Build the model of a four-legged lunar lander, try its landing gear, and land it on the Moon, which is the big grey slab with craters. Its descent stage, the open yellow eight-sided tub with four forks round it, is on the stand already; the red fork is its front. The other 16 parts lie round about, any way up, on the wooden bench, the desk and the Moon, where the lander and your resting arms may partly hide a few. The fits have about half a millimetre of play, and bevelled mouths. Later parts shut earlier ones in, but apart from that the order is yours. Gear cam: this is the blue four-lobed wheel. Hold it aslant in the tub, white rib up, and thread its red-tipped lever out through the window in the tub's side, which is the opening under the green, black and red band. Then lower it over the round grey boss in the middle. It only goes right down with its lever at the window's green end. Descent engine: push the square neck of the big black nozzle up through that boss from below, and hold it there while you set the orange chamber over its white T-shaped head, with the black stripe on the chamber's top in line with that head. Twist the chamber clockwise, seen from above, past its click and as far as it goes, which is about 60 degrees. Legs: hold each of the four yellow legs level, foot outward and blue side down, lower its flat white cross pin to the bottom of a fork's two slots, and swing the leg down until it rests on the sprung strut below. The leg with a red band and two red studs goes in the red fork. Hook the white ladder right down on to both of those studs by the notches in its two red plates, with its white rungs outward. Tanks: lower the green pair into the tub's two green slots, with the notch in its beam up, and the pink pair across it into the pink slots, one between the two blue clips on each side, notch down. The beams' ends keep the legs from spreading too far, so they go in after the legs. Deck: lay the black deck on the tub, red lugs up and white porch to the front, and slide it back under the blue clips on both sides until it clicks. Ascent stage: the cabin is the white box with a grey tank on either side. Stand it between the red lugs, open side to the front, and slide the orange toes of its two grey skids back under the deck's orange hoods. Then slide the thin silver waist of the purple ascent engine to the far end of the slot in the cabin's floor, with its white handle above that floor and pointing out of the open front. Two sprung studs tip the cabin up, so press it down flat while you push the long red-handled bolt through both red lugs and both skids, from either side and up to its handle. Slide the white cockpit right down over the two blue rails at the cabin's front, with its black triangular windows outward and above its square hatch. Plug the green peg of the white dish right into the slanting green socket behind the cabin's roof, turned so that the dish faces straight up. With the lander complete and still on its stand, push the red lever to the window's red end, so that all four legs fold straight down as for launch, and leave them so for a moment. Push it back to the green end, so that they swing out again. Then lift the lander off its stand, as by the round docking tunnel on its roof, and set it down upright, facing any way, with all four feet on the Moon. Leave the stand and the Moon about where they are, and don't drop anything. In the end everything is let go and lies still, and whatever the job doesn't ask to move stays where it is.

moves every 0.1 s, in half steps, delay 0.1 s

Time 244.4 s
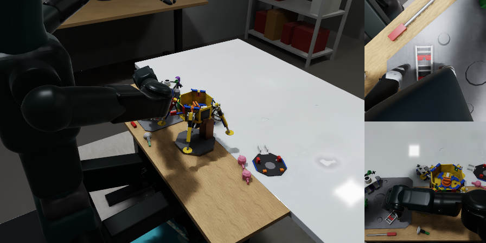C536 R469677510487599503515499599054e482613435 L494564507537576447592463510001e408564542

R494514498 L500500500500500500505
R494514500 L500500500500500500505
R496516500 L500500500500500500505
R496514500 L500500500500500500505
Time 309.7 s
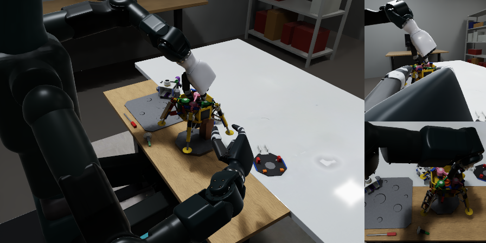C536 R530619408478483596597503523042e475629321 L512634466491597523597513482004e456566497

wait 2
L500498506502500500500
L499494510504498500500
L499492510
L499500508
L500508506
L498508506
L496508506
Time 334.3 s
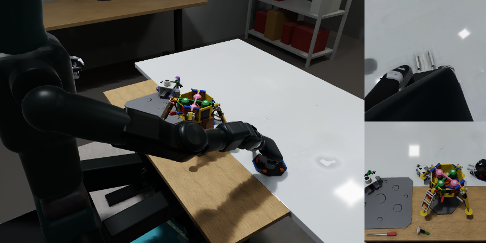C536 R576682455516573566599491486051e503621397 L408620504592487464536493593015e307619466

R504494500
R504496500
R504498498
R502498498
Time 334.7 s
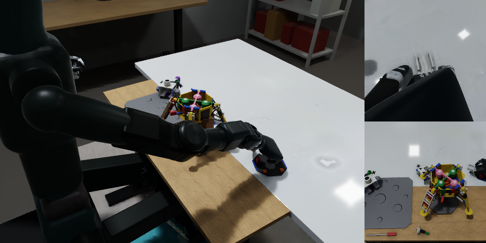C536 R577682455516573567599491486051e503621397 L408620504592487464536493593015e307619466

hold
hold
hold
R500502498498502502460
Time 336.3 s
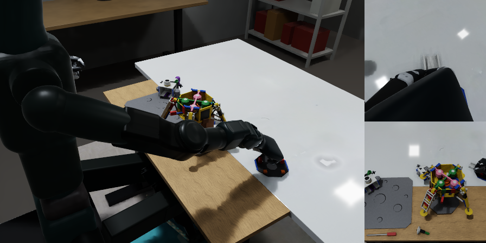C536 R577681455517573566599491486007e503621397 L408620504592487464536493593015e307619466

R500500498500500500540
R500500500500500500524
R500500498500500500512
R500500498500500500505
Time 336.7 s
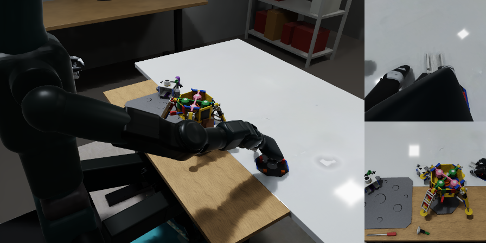C536 R577681455517573566599491486050e503621397 L408620504592487464536493593015e307619466

R499488486
R496476476
R497472462
R500476450
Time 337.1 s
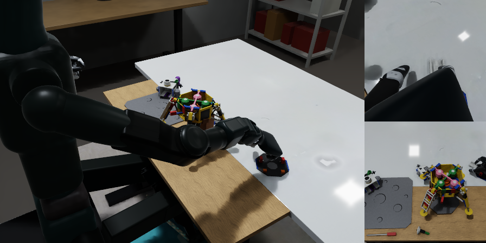C536 R575677456516572567599491487051e504622392 L408620504592487464536493593015e307619466

R503488462
R506498476
R503502486
R498502494
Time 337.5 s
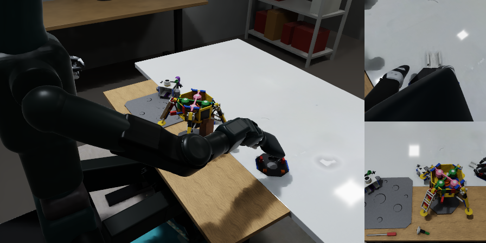C536 R576674451516573567599490487051e505622385 L408620504592487464536493593015e307619466

R500502494
R500502494
R500502496
hold
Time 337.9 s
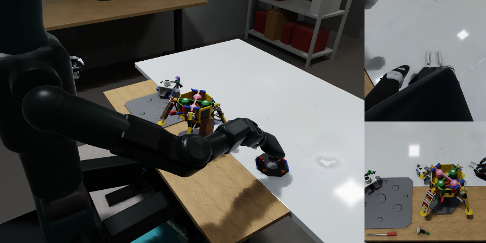C536 R576674450516573567599490487051e505622385 L408620504592487464536493593015e307619466

hold
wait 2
R498502498502488502500
R496506498504476502500
R504496494502494500500 Le513522481
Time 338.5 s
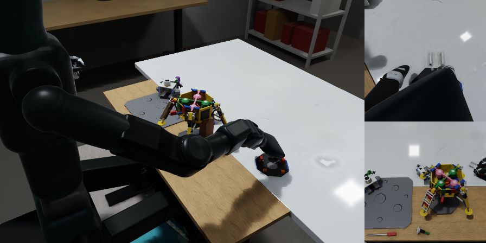C536 R575675451511572568599491493051e505622384 L408620504592487464536493593016e307619465

R510488497500514498500 Le518530475
R503484510502512498500 L500498504
R499496514
R499506514498502498500
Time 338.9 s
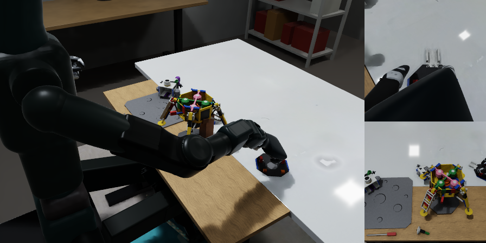C536 R576674449515572567599491488051e506622384 L408620504592487464535493593016e309623462

R497512516 Le524534474
R497510516498502498500 Le528540470
R499502514e493510518 L500496504
R499498512e493508514
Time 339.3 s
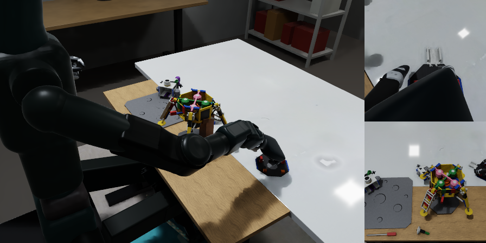C536 R576676450517573566598491485051e505623386 L408620505593487464535493593016e311625460

R493502512
R493504508
R496502506
R498502506
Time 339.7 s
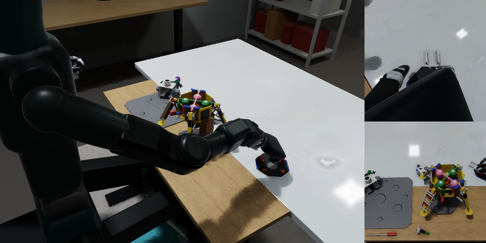C536 R577676451517573566598490485051e504623387 L408620505593487464535493593016e312626460

R498502504
hold
hold
hold
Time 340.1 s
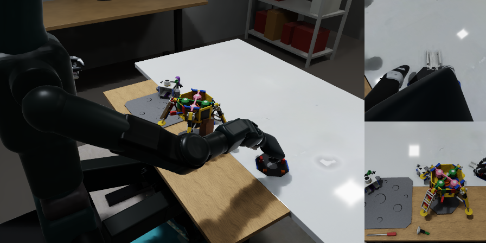C536 R576676451517573566598490486051e504623388 L408620505593487464535493593016e312627459

R502504504
R501508508
R503508512
R503506516
R503504516
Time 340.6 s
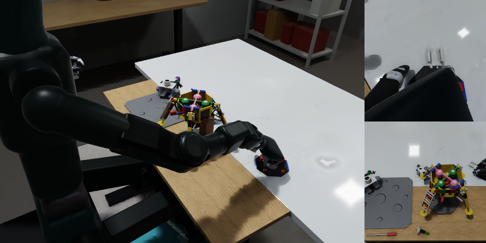C536 R576679452516574566599491486051e504624390 L408620505593487464535493593016e312627459

R503500514
R503502512
R505504514
R505506516
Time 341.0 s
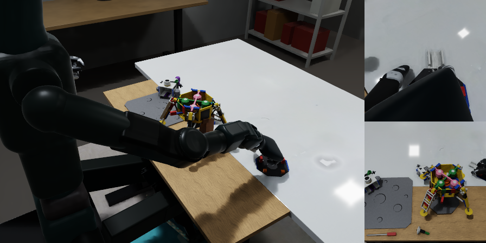C536 R576681453516574566599491486051e503623393 L408620505593487464535493593016e312627459

R503502516
R501496512
R501492508
R504494504
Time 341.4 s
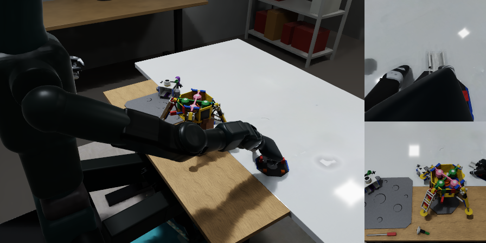C536 R577682455516574566599491486051e503622397 L408620505593487464535493593016e312627459

R504496502
R504494502
R502496502
hold
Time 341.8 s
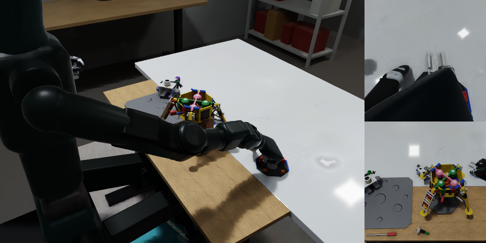C536 R577682455516573566599491486051e503621397 L408620505593487464535493593016e312627459

R502498500500500500460
R500498500500500500460
R500498500500500500470
R500502498500500500488
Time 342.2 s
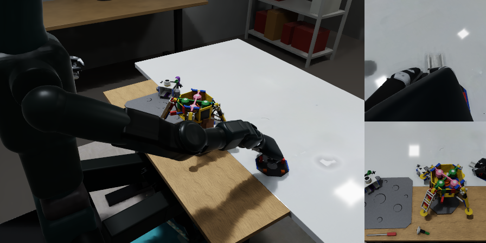C536 R577681455516573566599490486008e503621398 L408620505593487464535493593016e312627459

R500502496
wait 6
R500502500500500500540
R500500500500500500540
R500498500500500500540
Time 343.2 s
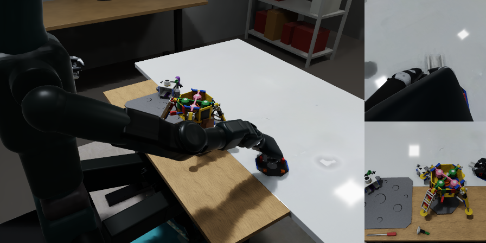C536 R577681456516573566599490486022e503621398 L408620505593487464535493593016e312627459

R500500500500500500524
R500500500500500500512
R500500500500500500505
R497486490
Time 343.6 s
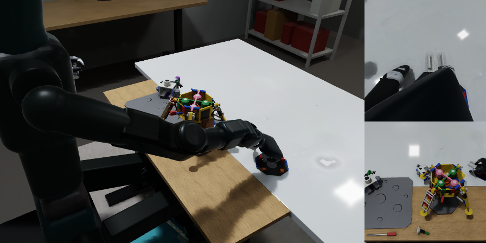C536 R577681456517573566599490486050e503622397 L408620505593487464535493593016e312627459

R496474478
R497470464
R499474454
R503486466
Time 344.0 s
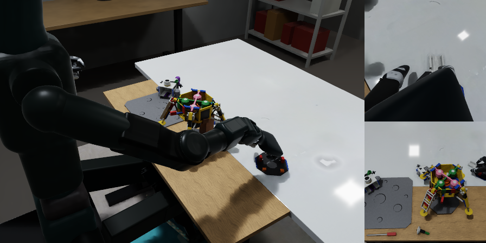C536 R575675453516573567599490487051e504623389 L408620505593487464535493593016e312627459

R506498478
R503502490
hold
hold
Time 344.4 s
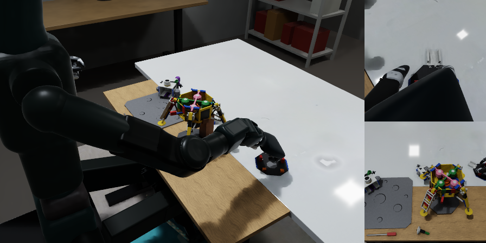C536 R576674450517573566599490486051e504624385 L408620505593487464535493593016e312627459

hold
R501490510493488489481
R505480520487478481481
R504472530486472477492
R508464533486472475500
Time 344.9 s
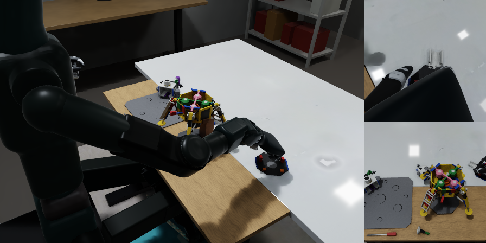C536 R575674452515576563598482497039e505623386 L408620505593487464535493593016e312627459

R506466531484470475500
R504468528484470475500
R502470528486470475500e503490508
R500474526484470477500e503492508
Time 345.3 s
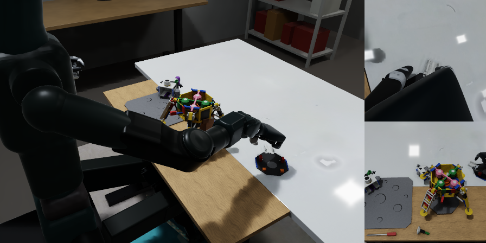C536 R576669457517582555591465524039e507619387 L408620505593487464535493593016e312627459

R492482525483470481500
R490486523481470481500
R491486517481470481500
R493484518481470481500
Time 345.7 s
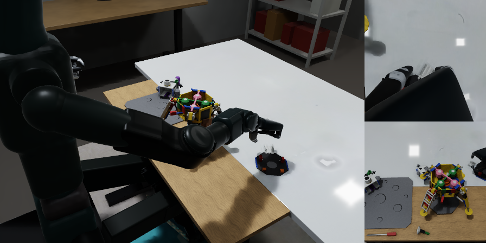C536 R573668460517586548580460544039e507618388 L408620505593487464535493593016e312627459

R495486512481470483500
R493488508481470483500
R494490502479470482500
R494494498477470484500
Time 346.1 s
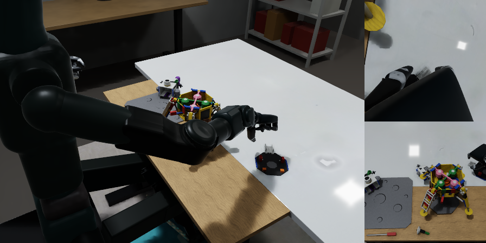C536 R571668461518591538564460566039e509614388 L408620505593487464535493593016e312627459

R494496494477470486500
R497496492477470486500
R499498482475472486500
R498500478475472488500
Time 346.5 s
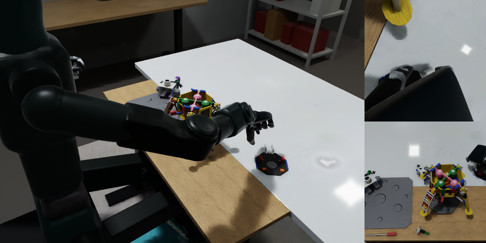C536 R569670459519595525544469584039e510611388 L408620505593487464535493593016e312627459

R500502472475474490500
R500502468473474490500
R503500466475478492500e514458497
R504496470480482495500e512456499
